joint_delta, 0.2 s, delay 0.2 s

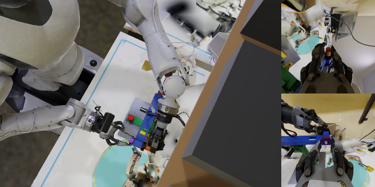R joints 80 61 -118 -121 -75 36 -2, 425 -176 238, 100 2 1, 2 -100 -2, 30. L joints 19 -85 -20 -53 -41 11 -41, 520 -166 245, 12 -90 -43, 2 -43 90, 15. Camera 508 -254 1199, -13 26 -96, 90 44 0

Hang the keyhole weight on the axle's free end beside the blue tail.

R497504500510504497490471 L500500500500501500500485
